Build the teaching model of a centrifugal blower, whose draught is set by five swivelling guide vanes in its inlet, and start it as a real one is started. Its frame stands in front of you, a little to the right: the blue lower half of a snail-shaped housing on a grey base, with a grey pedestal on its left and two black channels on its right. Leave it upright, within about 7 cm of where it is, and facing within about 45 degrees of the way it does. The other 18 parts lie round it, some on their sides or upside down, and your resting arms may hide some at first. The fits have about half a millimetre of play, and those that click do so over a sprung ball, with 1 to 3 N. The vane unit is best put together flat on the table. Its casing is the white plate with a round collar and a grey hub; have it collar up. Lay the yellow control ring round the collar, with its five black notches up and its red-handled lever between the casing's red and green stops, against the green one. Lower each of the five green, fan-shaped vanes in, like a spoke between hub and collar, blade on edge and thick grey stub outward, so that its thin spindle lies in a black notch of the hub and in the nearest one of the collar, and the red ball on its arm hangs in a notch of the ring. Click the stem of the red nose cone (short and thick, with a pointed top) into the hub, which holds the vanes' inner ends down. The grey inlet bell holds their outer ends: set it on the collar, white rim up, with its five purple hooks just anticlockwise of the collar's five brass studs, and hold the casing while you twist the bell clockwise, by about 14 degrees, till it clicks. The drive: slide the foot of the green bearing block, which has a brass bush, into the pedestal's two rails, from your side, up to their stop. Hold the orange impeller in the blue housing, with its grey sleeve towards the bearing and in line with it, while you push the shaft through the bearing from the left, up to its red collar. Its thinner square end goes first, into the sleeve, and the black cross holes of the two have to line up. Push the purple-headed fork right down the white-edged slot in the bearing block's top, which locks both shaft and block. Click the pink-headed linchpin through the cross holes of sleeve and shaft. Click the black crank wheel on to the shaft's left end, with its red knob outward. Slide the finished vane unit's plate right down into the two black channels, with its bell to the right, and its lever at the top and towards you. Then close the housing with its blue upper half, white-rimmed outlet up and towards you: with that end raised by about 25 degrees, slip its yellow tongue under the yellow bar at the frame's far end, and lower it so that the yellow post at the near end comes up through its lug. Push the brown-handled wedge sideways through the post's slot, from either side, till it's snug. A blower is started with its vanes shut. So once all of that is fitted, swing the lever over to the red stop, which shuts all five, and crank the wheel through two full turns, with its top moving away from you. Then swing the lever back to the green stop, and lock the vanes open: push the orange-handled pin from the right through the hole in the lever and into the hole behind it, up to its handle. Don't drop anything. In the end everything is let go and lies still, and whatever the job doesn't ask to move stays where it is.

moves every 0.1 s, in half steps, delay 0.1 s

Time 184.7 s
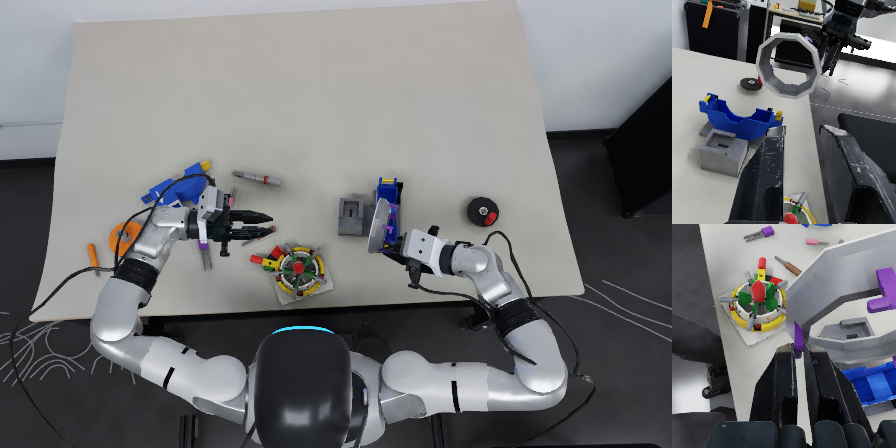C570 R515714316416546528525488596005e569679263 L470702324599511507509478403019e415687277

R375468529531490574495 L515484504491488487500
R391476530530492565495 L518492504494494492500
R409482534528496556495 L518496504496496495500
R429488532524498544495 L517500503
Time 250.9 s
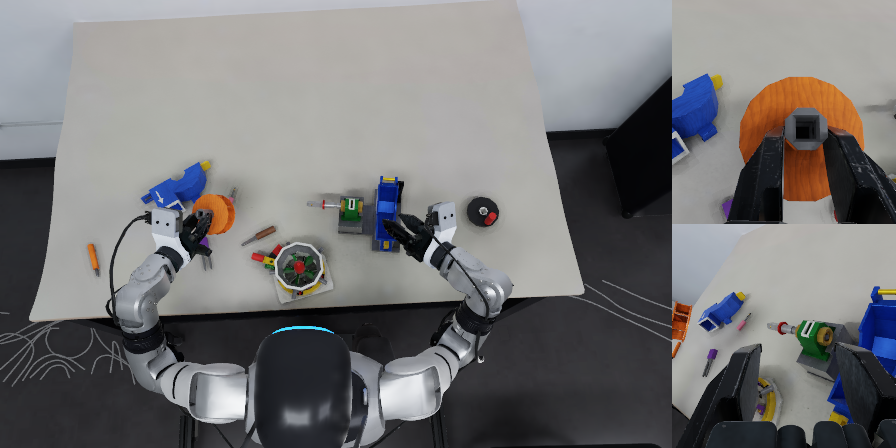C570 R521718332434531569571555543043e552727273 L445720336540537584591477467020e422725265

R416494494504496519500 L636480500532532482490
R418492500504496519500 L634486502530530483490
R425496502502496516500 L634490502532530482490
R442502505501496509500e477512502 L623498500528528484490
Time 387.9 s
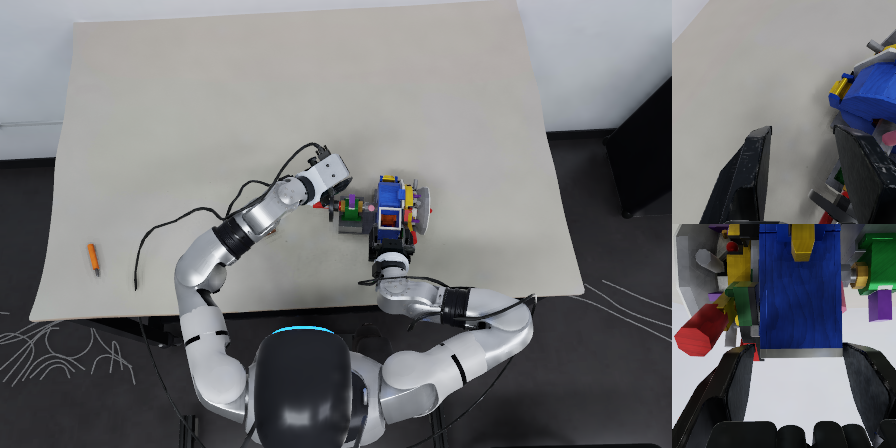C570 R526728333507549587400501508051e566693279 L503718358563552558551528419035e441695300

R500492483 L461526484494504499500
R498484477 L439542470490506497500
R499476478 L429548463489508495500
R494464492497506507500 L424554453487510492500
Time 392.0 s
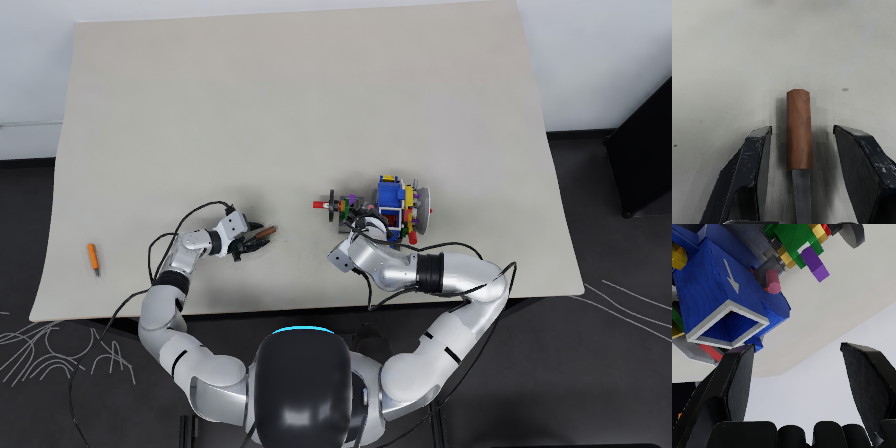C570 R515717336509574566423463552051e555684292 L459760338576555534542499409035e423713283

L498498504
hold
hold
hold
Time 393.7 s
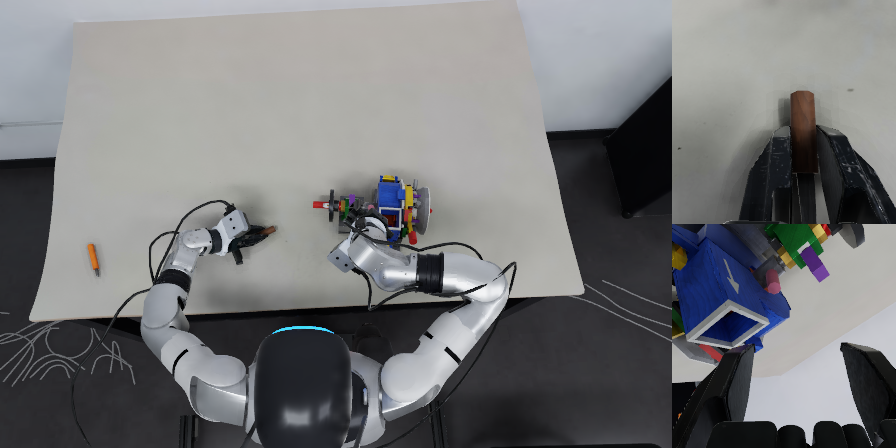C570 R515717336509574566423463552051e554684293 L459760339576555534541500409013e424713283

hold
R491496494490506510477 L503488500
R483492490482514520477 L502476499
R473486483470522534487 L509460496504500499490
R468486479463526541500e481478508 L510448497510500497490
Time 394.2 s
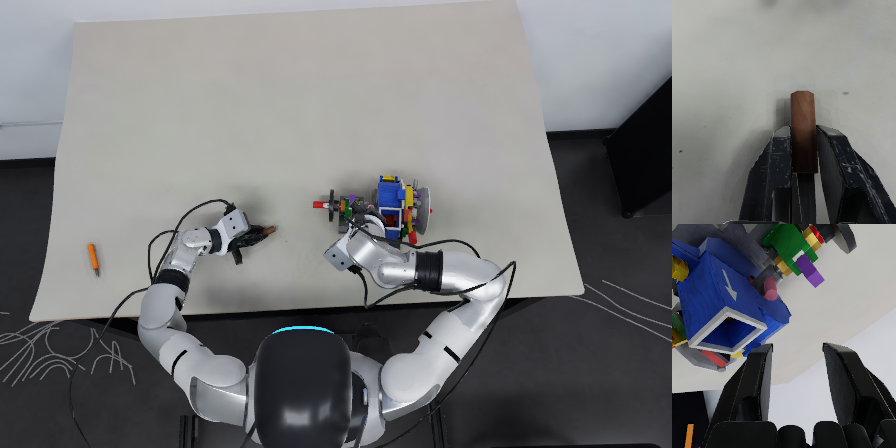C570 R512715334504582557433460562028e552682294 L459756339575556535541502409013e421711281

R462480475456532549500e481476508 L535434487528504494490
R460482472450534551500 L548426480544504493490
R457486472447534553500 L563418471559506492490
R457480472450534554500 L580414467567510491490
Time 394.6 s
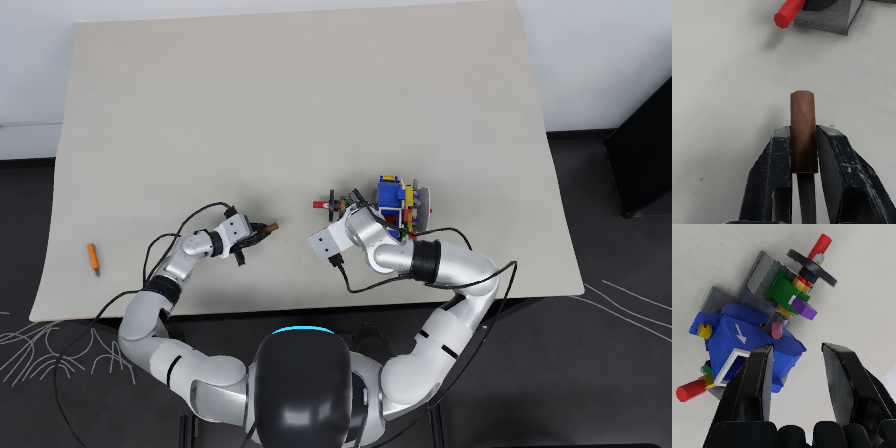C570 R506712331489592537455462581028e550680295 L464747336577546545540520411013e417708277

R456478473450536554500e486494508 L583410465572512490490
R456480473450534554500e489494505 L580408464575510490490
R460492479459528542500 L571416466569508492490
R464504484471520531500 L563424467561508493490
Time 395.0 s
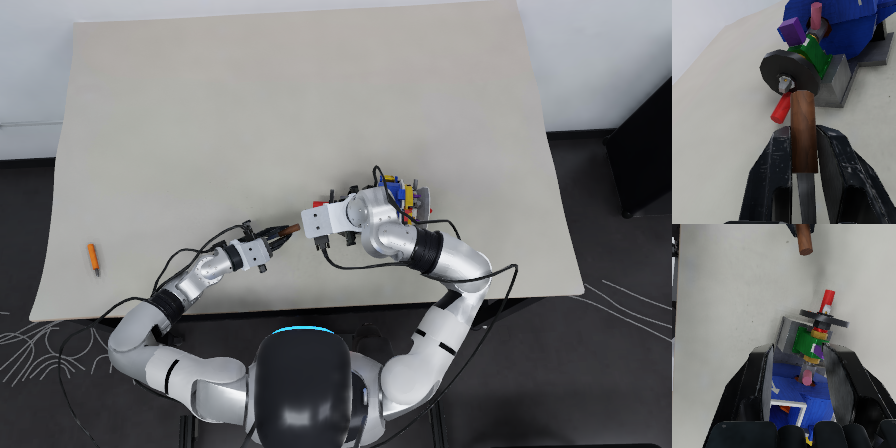C570 R498709327466593516483477596028e547681297 L478733331581521555538553424013e415707273

R474514492483512517500 L549440472551506495490
R480520497490506510500 L543448474543506494490
R487520499495504504500e498500501 L532462479532504497490e505518496
R490518500e500496500 L525472484525502497490e505518496
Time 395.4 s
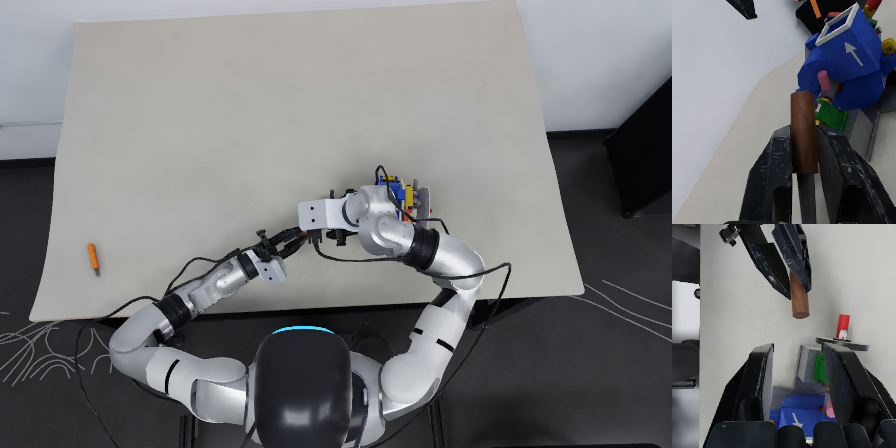C570 R494711326459591512490483598028e546683298 L486724327583504556537571440013e415708273

R496512498 L514482492513500498490
R496508498 L506488495509500499490
R499504498 L502494496
L502496496
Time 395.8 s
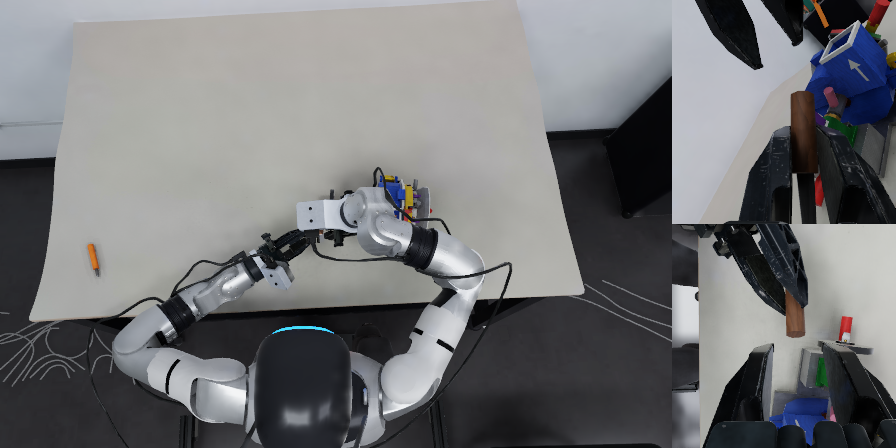C570 R494712326459591511491484598028e546682298 L487722327583501556537574444013e415710272

L502496496
L502498496
L502498496
hold
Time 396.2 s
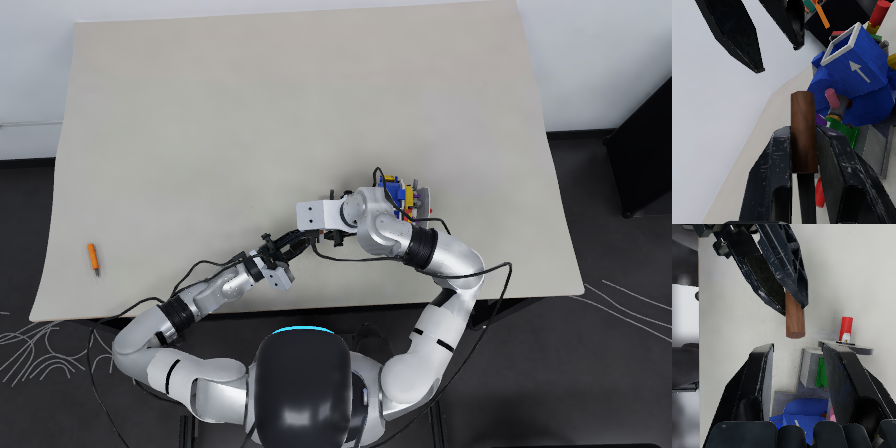C570 R494713326459591511490484598028e546682298 L487722327583500556538574444013e415710272

hold
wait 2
R493512500
R490520503
R490524503
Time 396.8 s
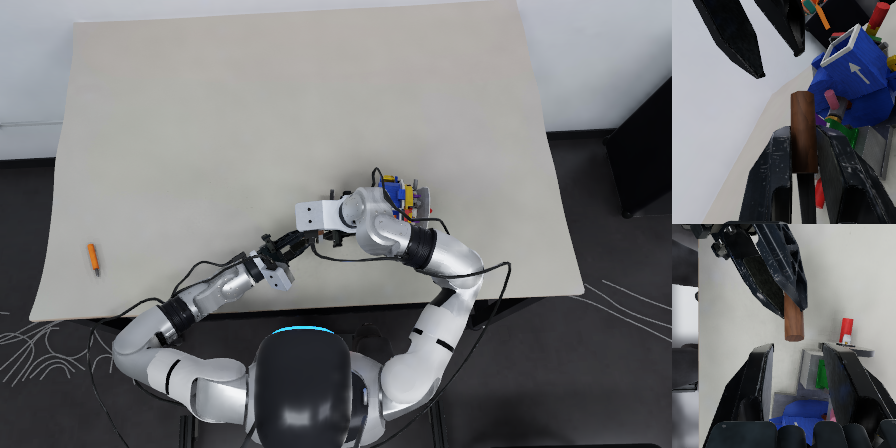C570 R493714326459591510490484598028e545683298 L487722327583500556538574444013e415710272

R495516504
R497514502
R497514502501500502500
R495516504
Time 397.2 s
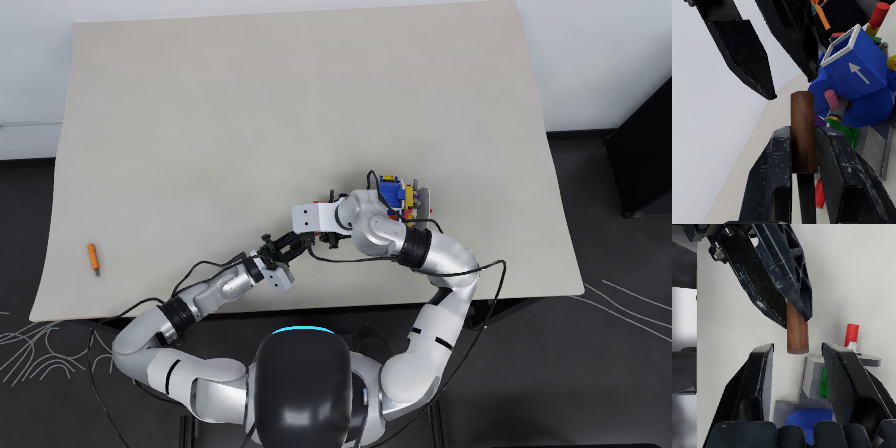C570 R492717326459591510490485598028e544685299 L487722327583500556538574444013e415710272

R494514505
R491512504
R495510504
R500506503
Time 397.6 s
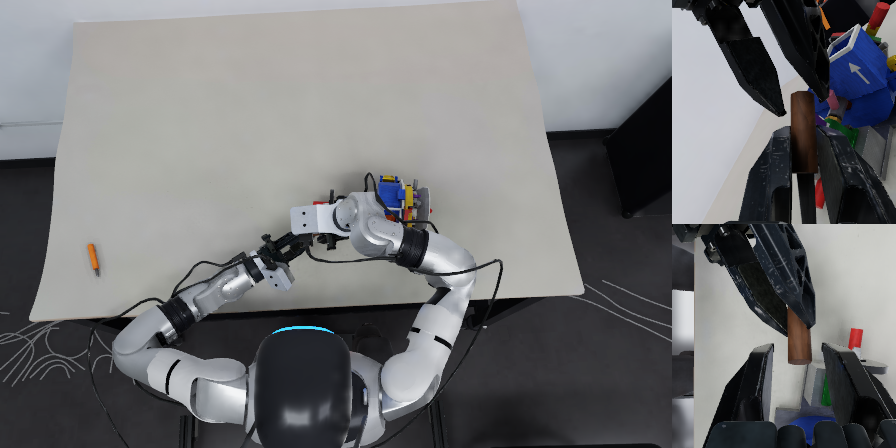C570 R490720326458590509490485598028e544687299 L487722327583500556538574444013e415710272

R502502503
hold
hold
R501502502502500499477
R501500502502500499477
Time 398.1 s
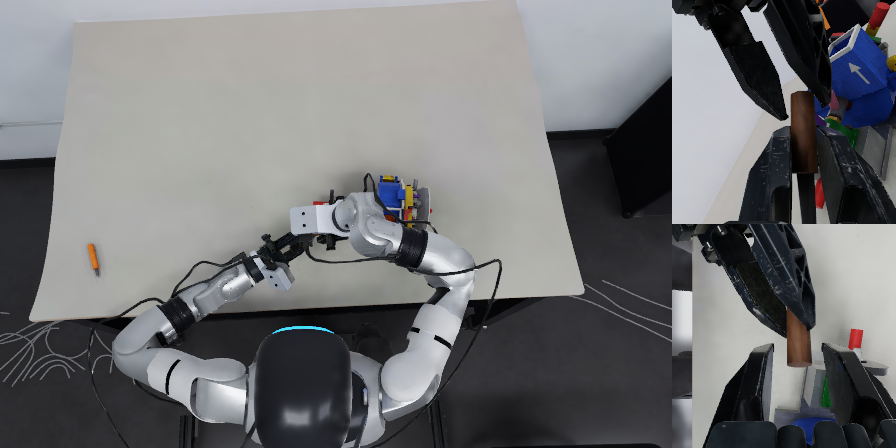C570 R490720327458590510490485598015e544687299 L487722327583500556538574444013e415710272

R500500500502500499489
R500500500502500499493
R500500500500500500493
R500500500500500500493
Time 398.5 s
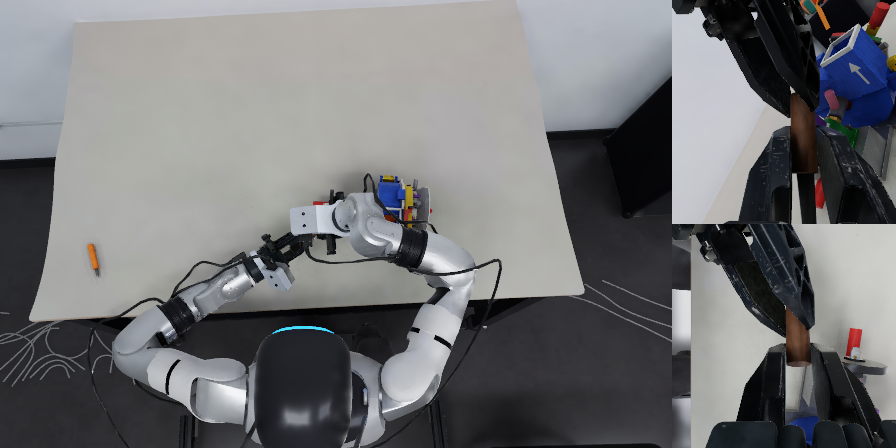C570 R490720327459590510490484598013e544687299 L487722327583500556538574444013e415710272

hold
L500500500500500500514
L500500500500500500513
L500500500500500500510
hold
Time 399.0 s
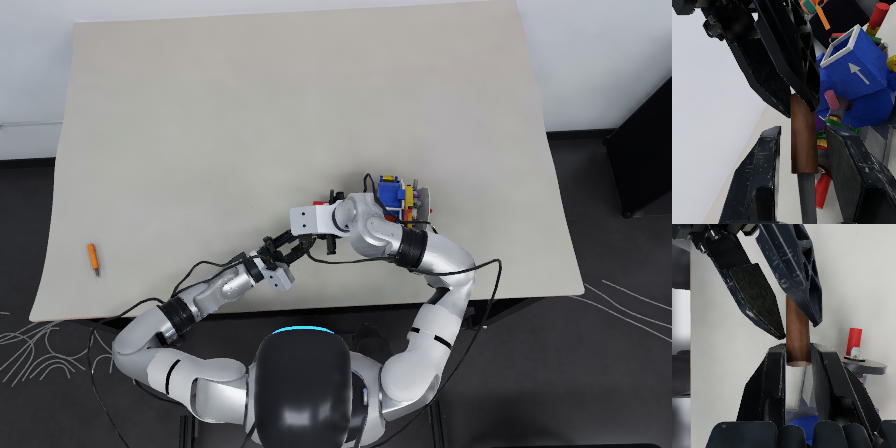C570 R491720327459591510490484598013e544687299 L487722326583500556538574444025e415709272

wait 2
L488500494
L478500486
L464500477
L457498472
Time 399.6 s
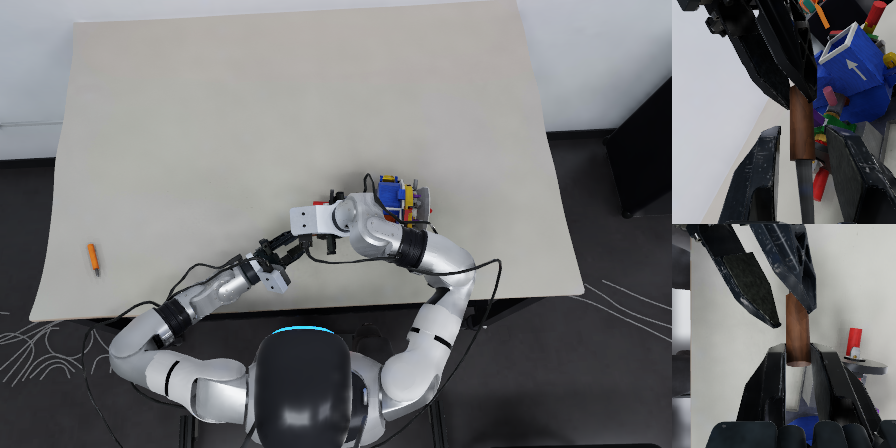C570 R491720327459591510490484598013e544687299 L482723324582501557538574444025e413707269

L451502486486500495500
L449506505476500490500
R521500488505500504490 L480522537453498487500
R540500473510500507490 L510536555439498487500
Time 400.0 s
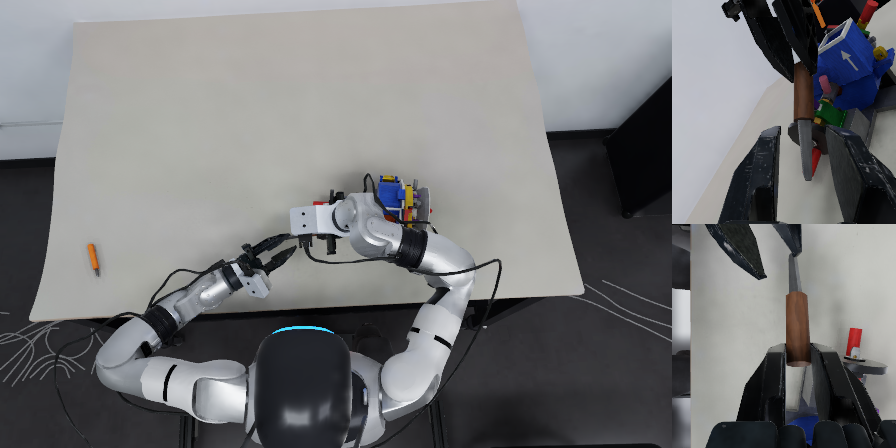C570 R493720326458590512491483598013e549689296 L478724325583505555540562433025e414706270

R566504458519496513490 L560546553433502492500
R574504452525492517490 L589556542432504498500
R591506459532492521490 L602552522444508504500
R593506462536490523490 L597546514454506508500
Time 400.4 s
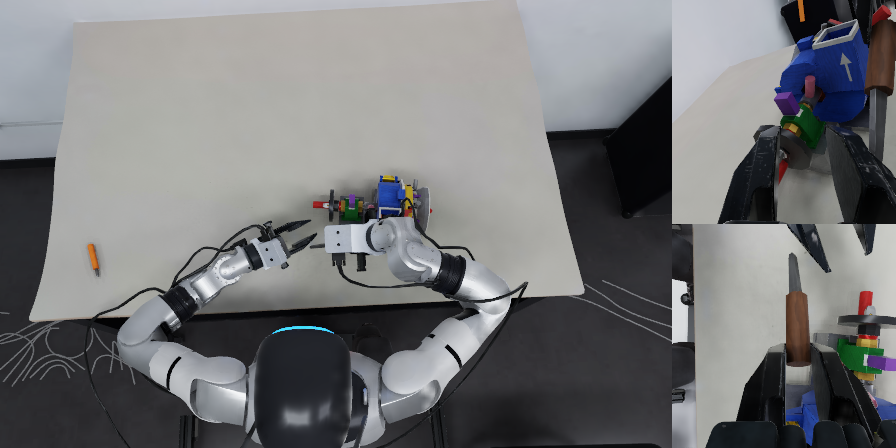C570 R508724319452585521495473596013e562692282 L492728331586517548539537416025e419710279

R594506476545486524490 L577540508465504510500
R587498491549482526490 L566532506473504507500
R589502510550484528490 L546524506482502506500
R594500528555488525490 L535516504489502505500
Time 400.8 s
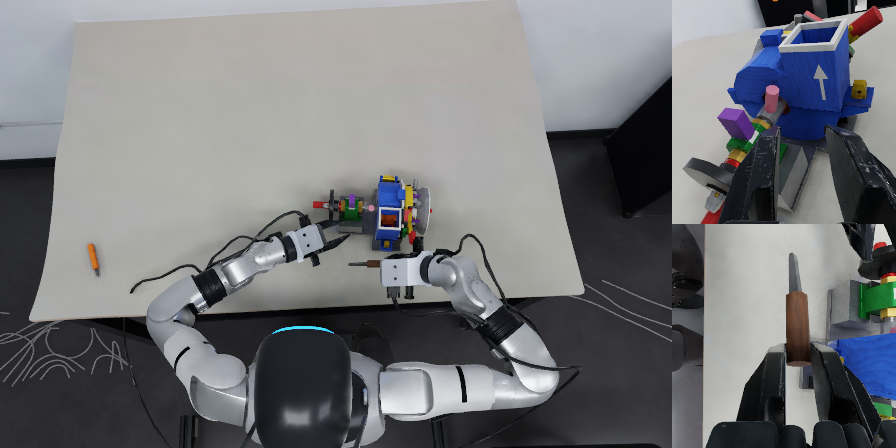C570 R527732314440572533497457590013e572695259 L506733332587528540535523409025e428713287

R601514538550490521490 L516510505494498505500
R608540533539492516490 L505506504
R588552526525494511490
R568560515514496509490
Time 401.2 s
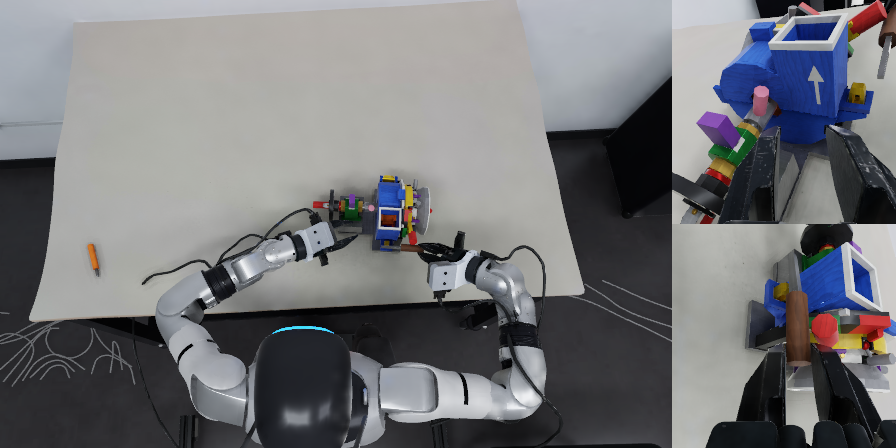C570 R544735323430551550503432573013e570707258 L507735332586530540535521409025e430713289

R540546508508496504490
R524536505
R506522498
R494512495
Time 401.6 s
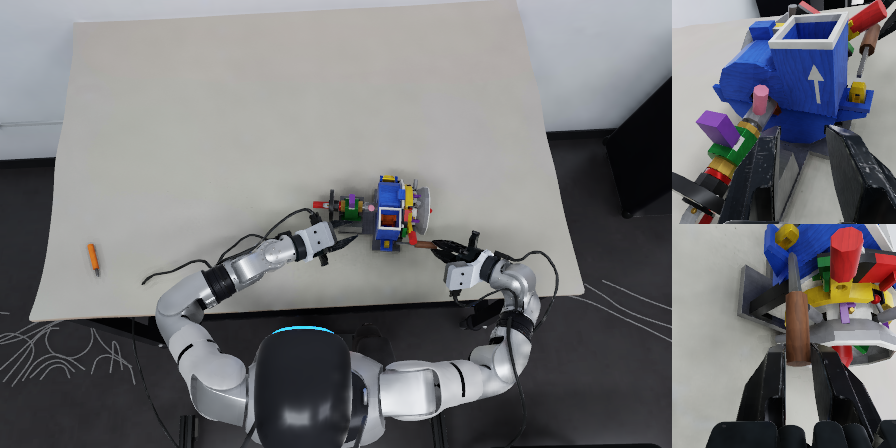C570 R549740326428547551504429570013e566714265 L508735332586531540535521409025e430713289

R490506493
R494500495
hold
hold
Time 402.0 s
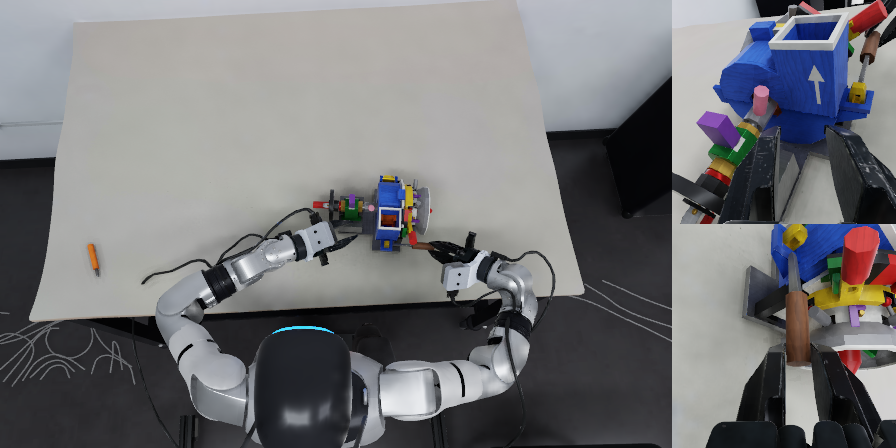C570 R547741326428547550503430571013e566714265 L508735332586531540535521409025e430713289

hold
hold
hold
hold
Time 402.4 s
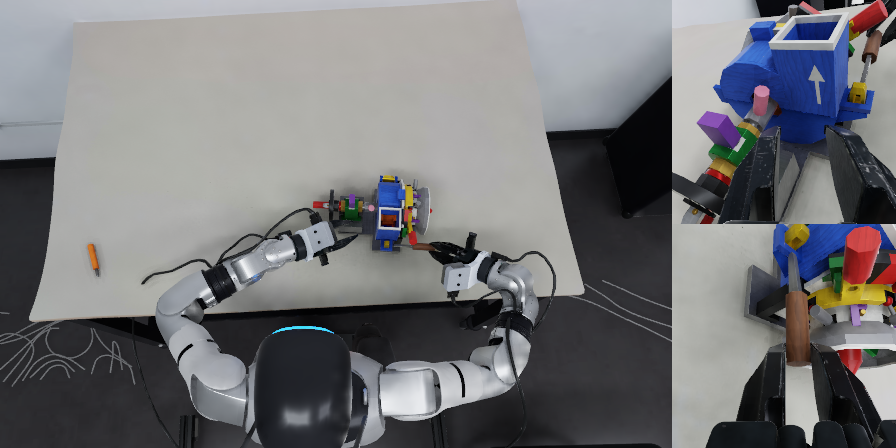C570 R547741325428548550503430571014e566714264 L508735332586531540535521409025e430713289

hold
hold
hold
R500500503501498502490
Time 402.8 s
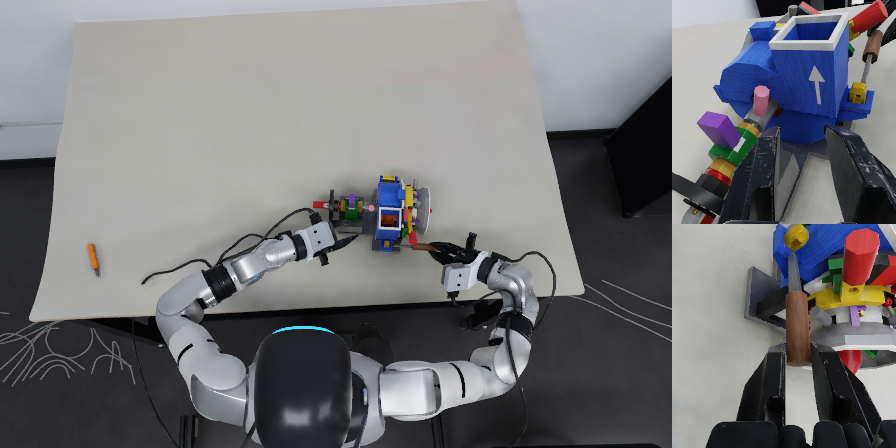C570 R547741325428547550503430571014e566714265 L508735332586531540535521409025e430713289

R498498504
R492498503
R487500499
R488500501
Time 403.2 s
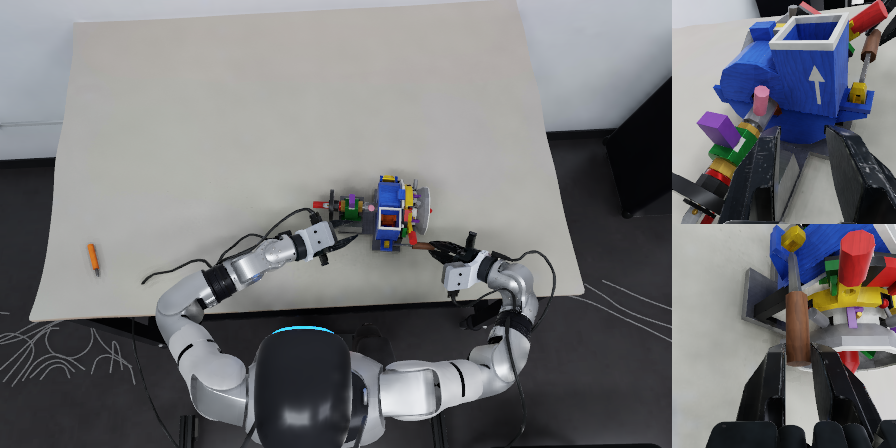C570 R546741325427546550504429571014e566714265 L508735332586531540535521409025e430713289

R496500501
hold
hold
hold
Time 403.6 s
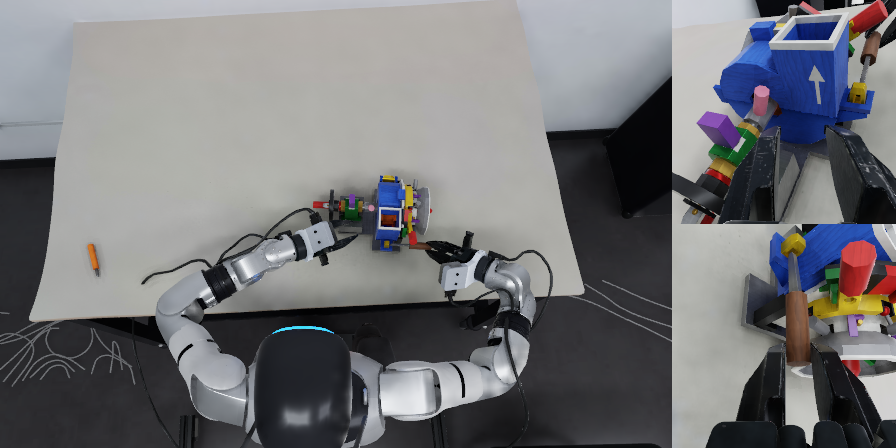C570 R546741326427546550503429571014e566714264 L508735332586531540535521409025e430713289

R500502500
R498502501
hold
R496500501
R493500500
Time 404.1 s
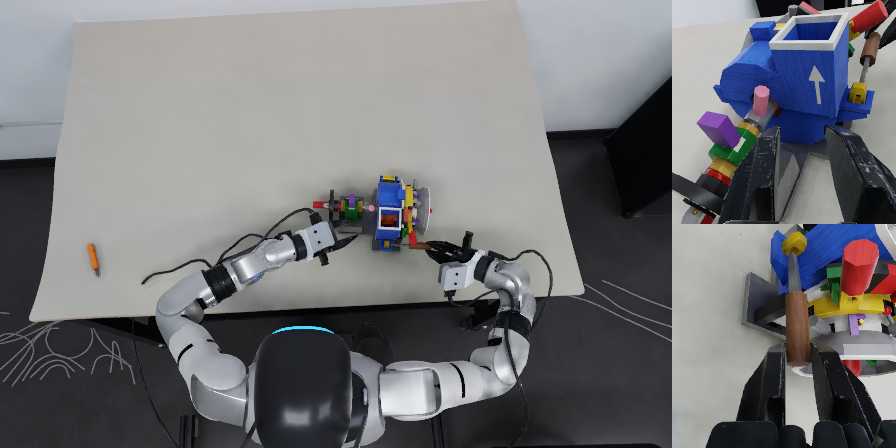C570 R546741326427547550503429571014e566714264 L508735332586531540535521409025e430713289

R493500500
R493500500
R494500502
R488502501
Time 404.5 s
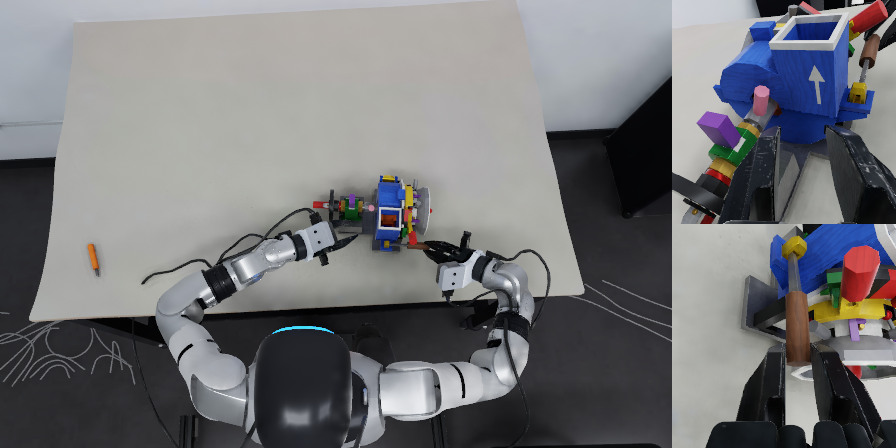C570 R544741326427547550503429571014e566714263 L508735332586531540535521409025e430713289

R486502501
R487502502
R486502501
R484502502
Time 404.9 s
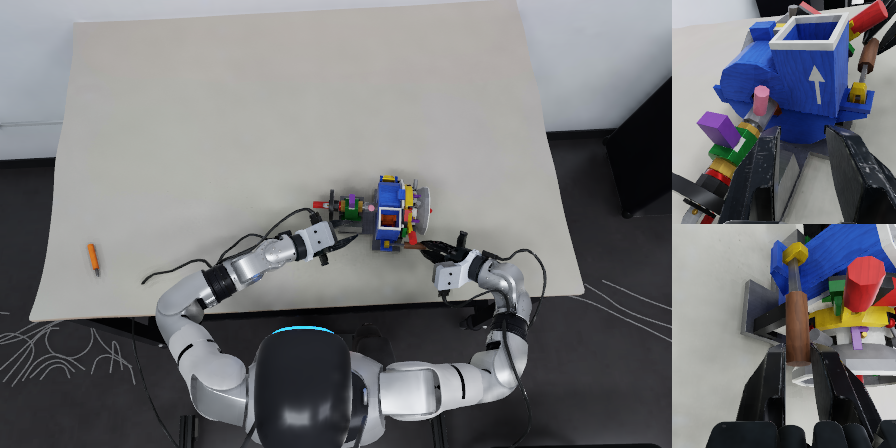C570 R542741326427547550503429571014e566715262 L508735332586531540535521409025e430713289

R483500500
R481500501
R481500501
R481502501
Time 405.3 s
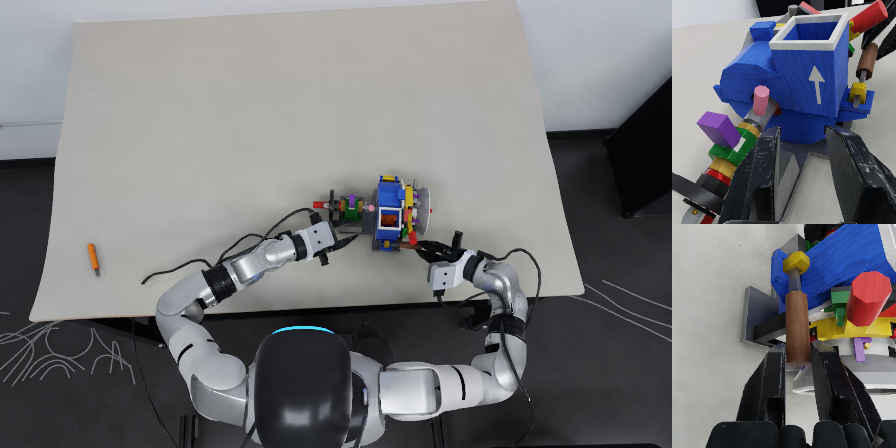C570 R540741326427547550503429571014e566715262 L508735332586531540535521409025e430713289

R484502502
R481502501
R483502500
R487502499
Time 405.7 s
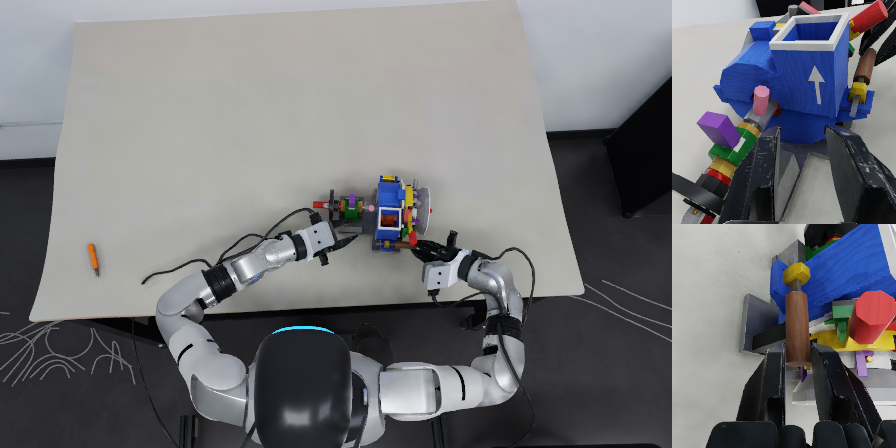C570 R538741326428547550503429571014e566715261 L508735332586531540535521409025e430713289

R500500500
R500500500500500500490
hold
hold
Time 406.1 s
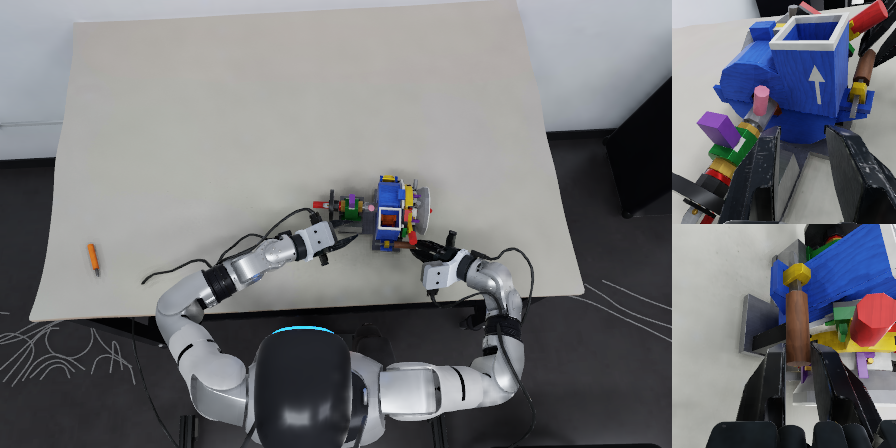C570 R538741326428547550503429571014e566715261 L508735332586531540535521409025e430713289

hold
hold
R500500500500500500514 L500500500500500500509
R500500500500500500511 L500500500500500500509
R500500500500500500508 L500500500500500500505
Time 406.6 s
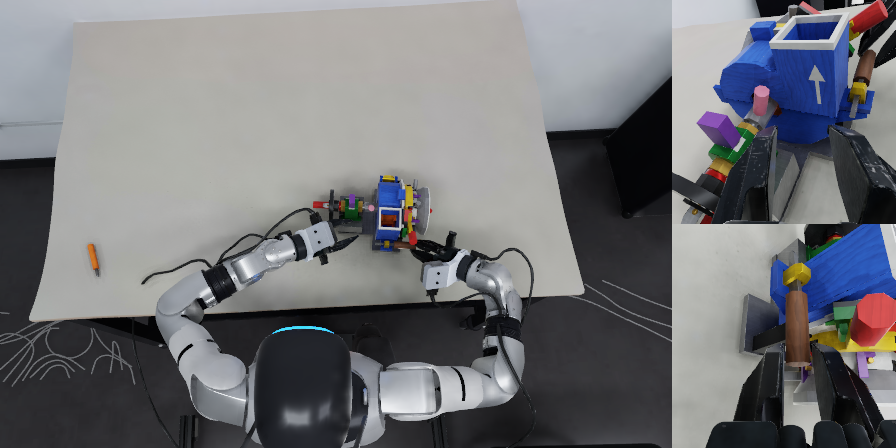C570 R538741326428547550503429571024e566715260 L508735332586531540535521409033e430713289

hold
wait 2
R513492488 L480494510511504512500
R527482476 L459488522520506525500
R527470458503504498500 L446494527527508534500
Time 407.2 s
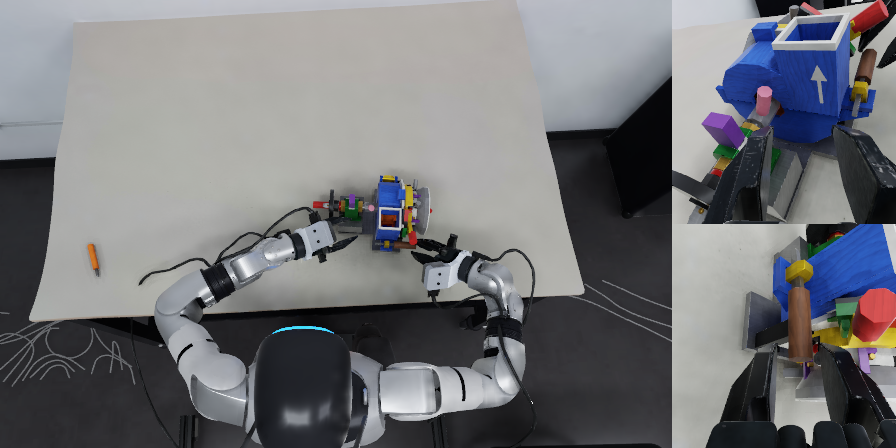C570 R540741324429549550503430572024e567713257 L505733334585533540532528409033e429711289

R522460449509508496500 L443504527529508536500
R509450447515514489500 L438514527529506536500
R499438451522518486500 L438518530529506536500
R491436474523522481500 L439524529530508535500
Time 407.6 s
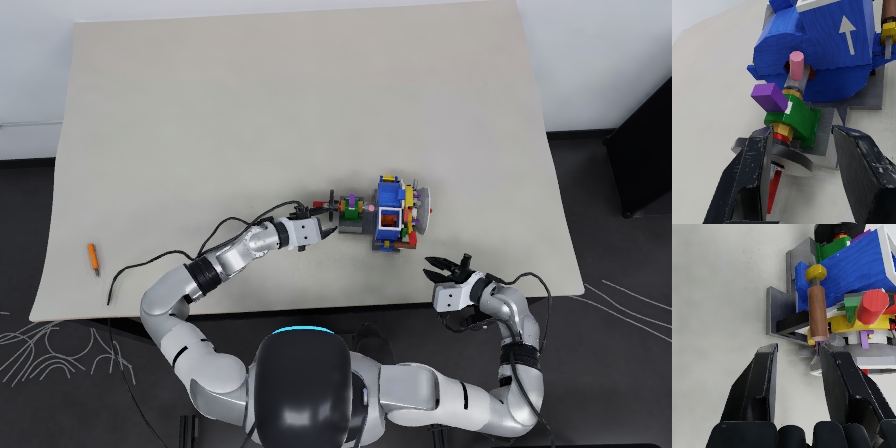C570 R543735311437551558505428569024e569706244 L493735339578545543518550415033e425705289

R490428503526524478500 L438530530530508535500
R493448515520516483500 L456522522520504525500
R498466524515514487500 L464522519518504522500
R499482530510512490500 L467522519517502520500
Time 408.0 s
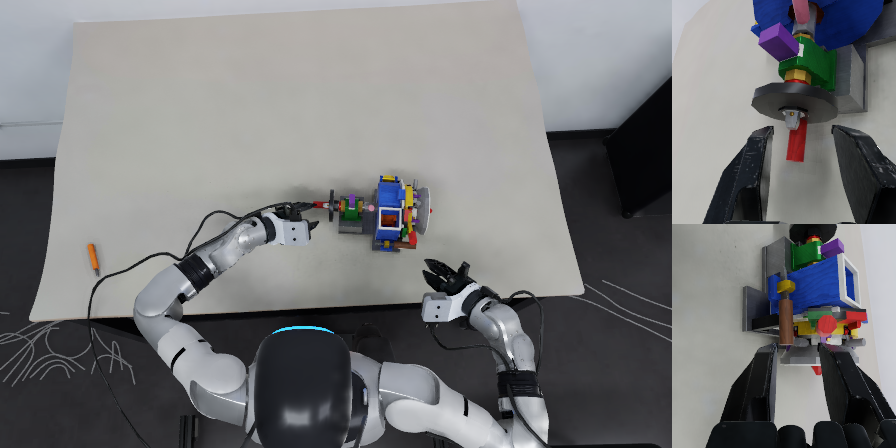C570 R542727314448549570504420560024e569703237 L487739343573550546506562422033e424704288

R498488528509512491500 L464524519517502520500
R499492523504510492500 L467522516512502516500
R498502518501508494500 L479520515509500513500
R497508517500506497500 L486520515507500510500
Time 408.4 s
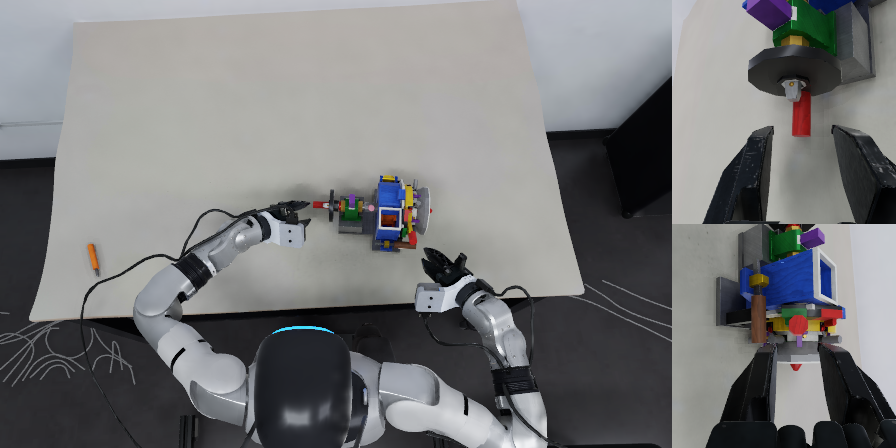C570 R541725318453549574504418557024e569703239 L483742345569553549499568427033e425704288

R499514516 L494518512505500506500
R498514514 L493516515505500506500
R498514514500502497500 L495516514505500506500
R501514514 L495516514505500506500
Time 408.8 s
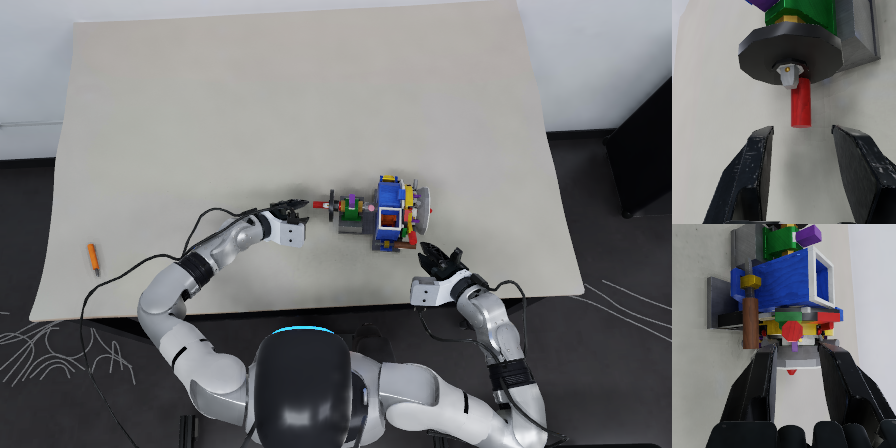C570 R539726320453548574505417556024e570704241 L483744347568554549497569428033e426705289

R501512509 L494510509
R504508505 L493506507
R504506502 L495502504
R504504502 L495502504
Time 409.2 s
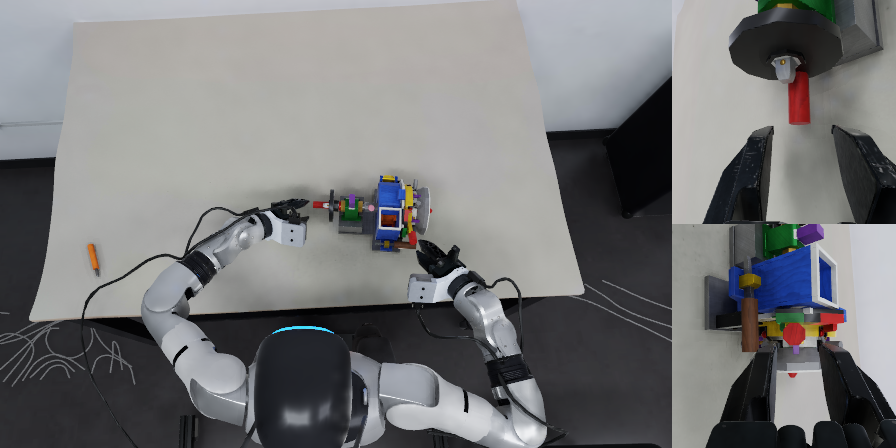C570 R539727321454548574504418556024e570704242 L483746348568554550496570429033e427706290

R506504501 L495500504
R506502501 L495500504
L497500502
hold
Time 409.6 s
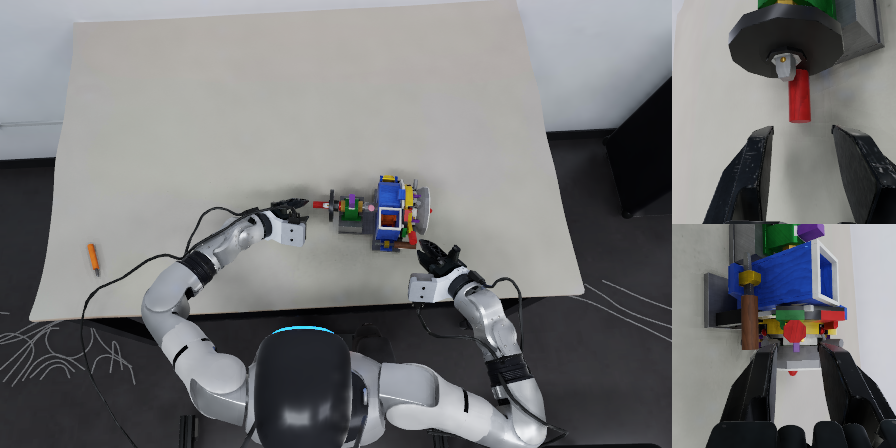C570 R540727322455549575504418556024e570704242 L482746348567554550496570429033e427706290

hold
hold
R497506510500502500513 L507508507
R491512519503502500513 L517514513
R490518524501502502507 L520518518
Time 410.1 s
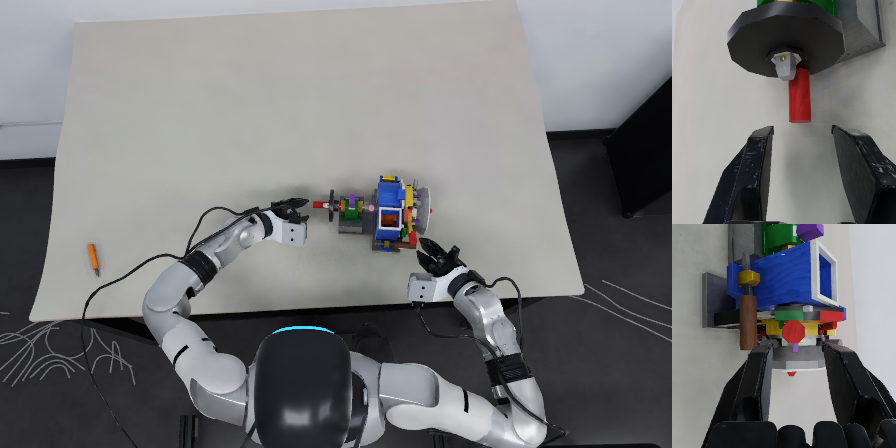C570 R539727323455548575504417555035e570705243 L484747349567554550496570429033e428707291

R492522520 L519516516
R495520516 L515512514
R496514508 L509506509
R496512508 L507506507
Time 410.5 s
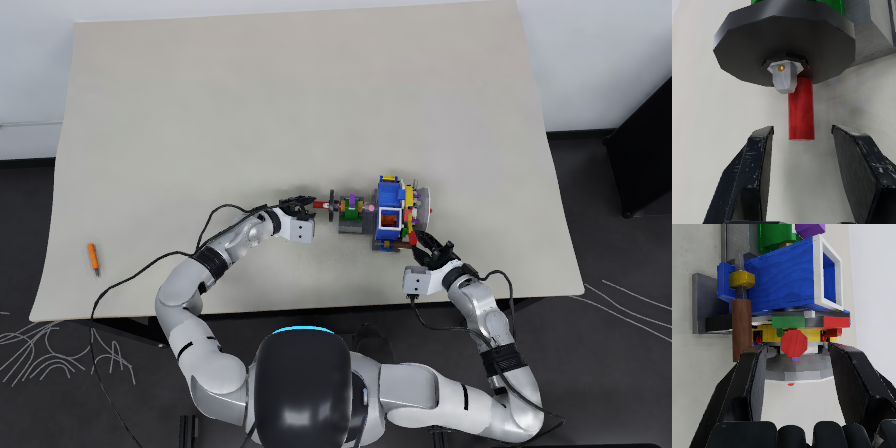C570 R538730326455548575505417555036e570706247 L486749351567554550496570429033e432709293

R494508509 L509506506
R492508513 L513508508
R494510512501500502500 L513508508
R495510511 L510508507
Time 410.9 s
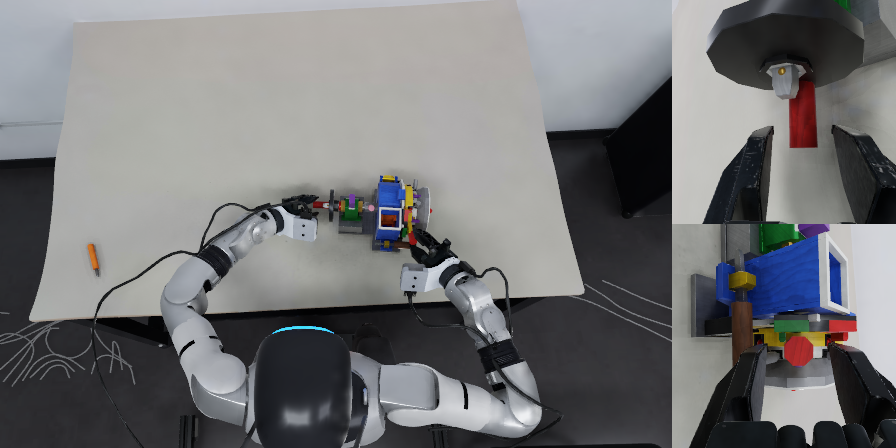C570 R537731328455548576505417555036e570707248 L488751352567554550496570429033e434709293

R497506507 L505504504
R497502502
hold
R496498501
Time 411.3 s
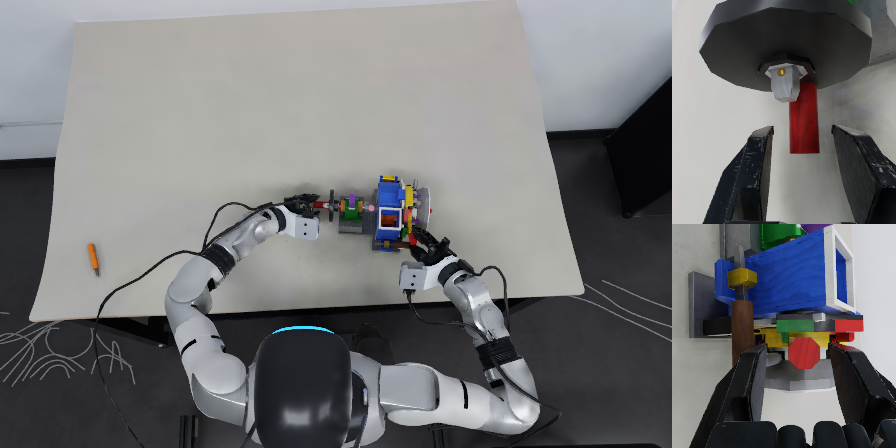C570 R537733329455548576505417555036e570708249 L489751353567555550496571429033e435710294

R496498501
R496498501
hold
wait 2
R500498500500500500472 L502500499502500499475
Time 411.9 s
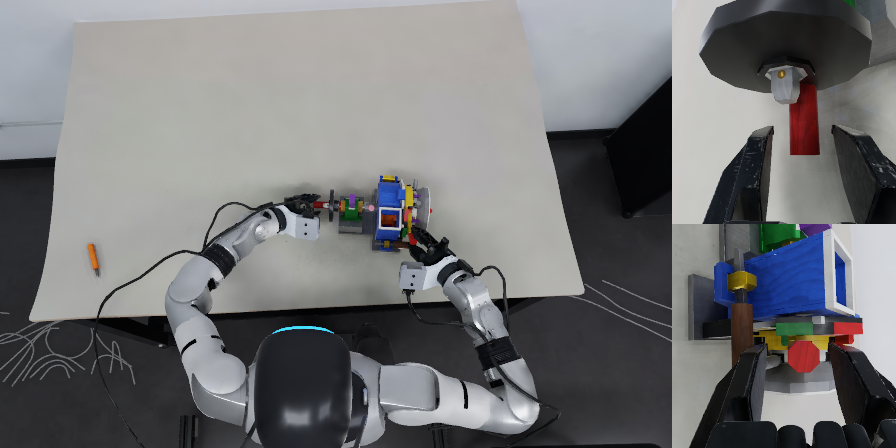C570 R536732329455547576505417555036e570708249 L489751353567555550496571429033e435710294

R500498500500500500472 L502500499499500498475
R500500500500500500484 L502500499499500498486
R502502499500500500494 L502502499499500498493
R502500499500500500494 L500502500500500500493
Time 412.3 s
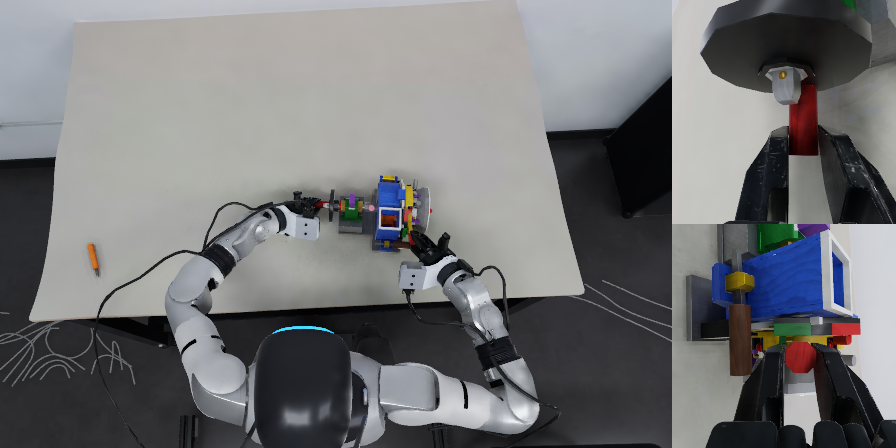C570 R536732329455547576505416555015e570708249 L489751353567554551496571430016e435710294

R500500500500500500494 L500500500500500500493
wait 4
R501494504490500500490
R501488509478502501490
R502484513471502504490
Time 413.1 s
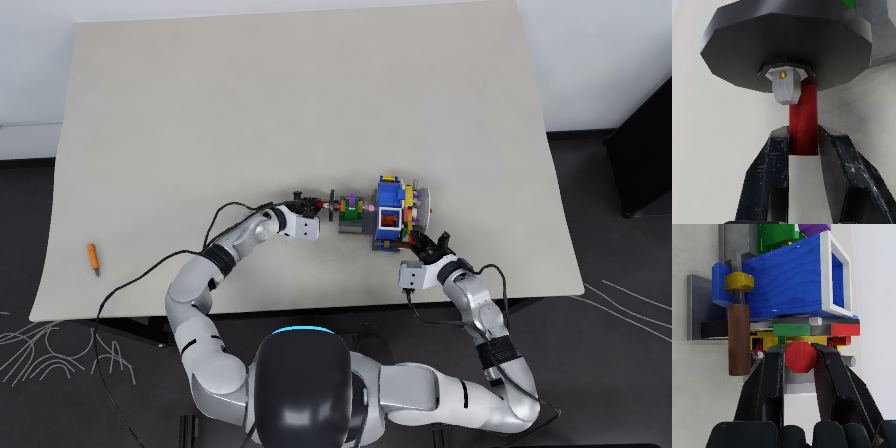C570 R536731329455551573504419559015e570707251 L489751353567554551496571430016e435710294

R505484514469502505490
R505486514469502505490
R506486515468502503490
R505488516468504503490
